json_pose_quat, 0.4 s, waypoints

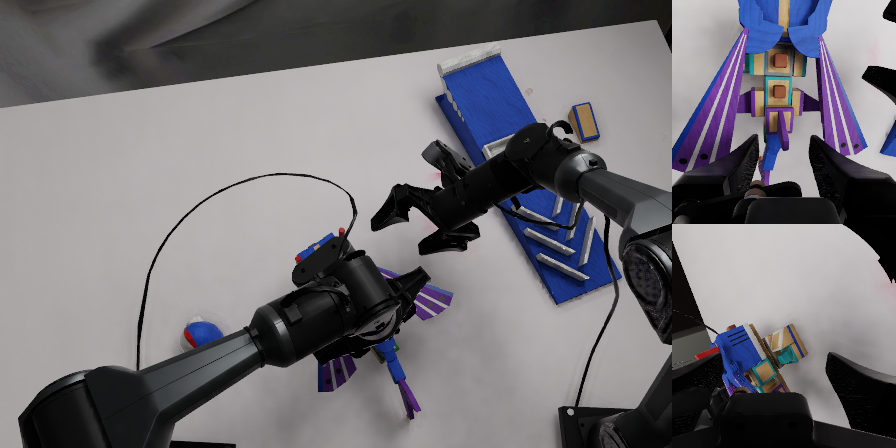R 308 -52 109, -8 75 -66, -14 -66 -74, 99. L 169 2 152, 13 -7 -99, 52 -85 12, 47. Camera -4 -1 843, 42 6 -91, -8 -99 -10
{"right": {"position": [0.308, -0.052, 0.109], "rotation": [0.410, -0.909, 0.046, 0.064], "gripper": 0.099}, "left": {"position": [0.169, 0.002, 0.152], "rotation": [0.050, 0.960, 0.272, 0.052], "gripper": 0.047}}

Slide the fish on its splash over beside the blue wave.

{"right": {"rotation": [0.410, -0.909, 0.046, 0.063]}, "left": {"position": [0.173, 0.013, 0.191], "rotation": [0.133, 0.942, 0.302, 0.052], "gripper": 0.052}}
